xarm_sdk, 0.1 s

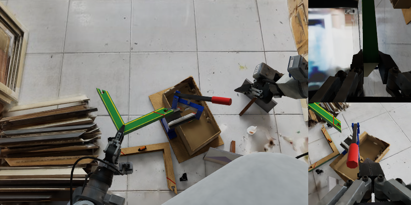R 303 -375 347, 51 40 -76, 62 -79 0, 0. L 405 -28 223, 65 -74 -16, -11 12 -99, 20. Camera 105 27 1190, 32 -18 -93, -50 -87 0
right.set_servo_cartesian([303.4, -375.3, 347.2, -180.0, -40.5, 38.1])
right.set_gripper_position(0)
left.set_servo_cartesian([405.1, -28.5, 222.8, -99.2, 0.0, -138.8])
left.set_gripper_position(168)

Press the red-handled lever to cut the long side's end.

right.set_servo_cartesian([303.6, -375.2, 347.0, -179.9, -40.5, 38.1])
left.set_servo_cartesian([408.3, -34.1, 187.6, -96.0, 0.1, -139.2])
left.set_gripper_position(0)
